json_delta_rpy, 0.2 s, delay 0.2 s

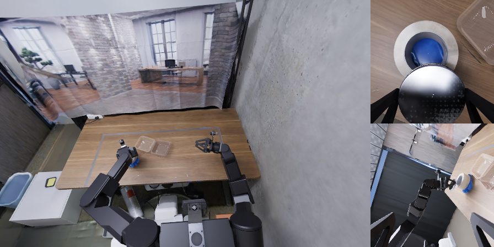R 498 -69 293, 27 96 4, 37 -7 -93, 98. L 535 410 129, 34 13 -93, 40 -92 2, 84. Camera -73 42 1156, 65 -4 -75, -7 -100 -1

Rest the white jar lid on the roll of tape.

{"right": {"position": {"x": 0.3, "y": -0.7, "z": 0.7}, "rotation": {"roll": -0.1, "pitch": -0.1, "yaw": -0.2}, "grip": 1.00}, "left": {"position": {"x": 1.0, "y": -0.6, "z": 0.8}, "rotation": {"roll": 0.1, "pitch": -0.2, "yaw": 0.1}, "grip": 0.68}}
